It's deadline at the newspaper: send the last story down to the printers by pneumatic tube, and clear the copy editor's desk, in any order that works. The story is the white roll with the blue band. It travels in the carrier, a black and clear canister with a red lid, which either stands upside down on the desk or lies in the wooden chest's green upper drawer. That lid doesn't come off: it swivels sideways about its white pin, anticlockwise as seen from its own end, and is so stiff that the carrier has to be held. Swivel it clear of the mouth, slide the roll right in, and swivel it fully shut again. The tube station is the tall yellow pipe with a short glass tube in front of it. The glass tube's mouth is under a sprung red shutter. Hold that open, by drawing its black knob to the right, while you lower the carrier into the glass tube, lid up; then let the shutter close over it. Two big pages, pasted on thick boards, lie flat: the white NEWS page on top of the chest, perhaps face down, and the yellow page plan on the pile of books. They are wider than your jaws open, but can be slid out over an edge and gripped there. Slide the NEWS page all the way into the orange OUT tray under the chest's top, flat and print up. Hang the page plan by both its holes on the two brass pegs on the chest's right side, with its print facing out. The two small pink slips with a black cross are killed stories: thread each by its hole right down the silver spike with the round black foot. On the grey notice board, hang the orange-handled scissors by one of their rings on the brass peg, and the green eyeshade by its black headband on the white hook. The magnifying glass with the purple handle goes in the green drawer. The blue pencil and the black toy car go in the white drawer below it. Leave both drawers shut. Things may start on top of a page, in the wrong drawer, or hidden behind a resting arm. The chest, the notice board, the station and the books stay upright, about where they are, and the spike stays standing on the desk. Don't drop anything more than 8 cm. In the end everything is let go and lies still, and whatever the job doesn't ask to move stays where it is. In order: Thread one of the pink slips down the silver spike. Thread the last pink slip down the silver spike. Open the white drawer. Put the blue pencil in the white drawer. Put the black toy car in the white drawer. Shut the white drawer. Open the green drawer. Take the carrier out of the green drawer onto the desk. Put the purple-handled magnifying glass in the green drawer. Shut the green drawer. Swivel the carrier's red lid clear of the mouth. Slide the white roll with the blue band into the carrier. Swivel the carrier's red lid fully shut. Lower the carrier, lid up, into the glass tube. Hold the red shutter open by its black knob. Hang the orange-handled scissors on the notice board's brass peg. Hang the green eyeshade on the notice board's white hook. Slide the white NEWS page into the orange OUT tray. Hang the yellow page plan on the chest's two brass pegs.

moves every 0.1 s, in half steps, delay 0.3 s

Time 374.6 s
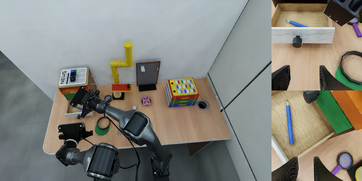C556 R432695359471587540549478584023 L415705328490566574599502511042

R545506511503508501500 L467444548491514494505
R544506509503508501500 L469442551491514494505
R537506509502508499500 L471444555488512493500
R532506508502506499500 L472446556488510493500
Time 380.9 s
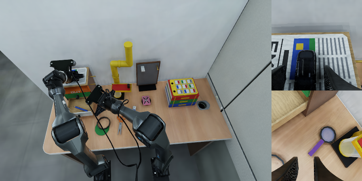C556 R449695361474586543557477579023 L403671390493577564600502508053

hold
hold
hold
hold
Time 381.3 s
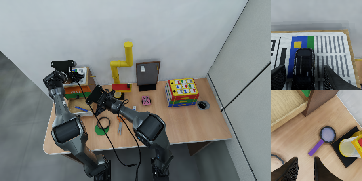C556 R449695361474586543557477579023 L404672390494577564600502508053

L500500500499498498494
L500500500499498498494
L500500500498500501488
L500500500498500501488
L500500500498500501488
L500500500500500500488
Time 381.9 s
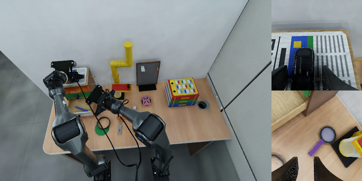C556 R449695361474586543557477579023 L404672390494577563600502508041

L500498500500500500488
L500498500500500500488
L500498500500500500494
R507502493 L500486500500500500494
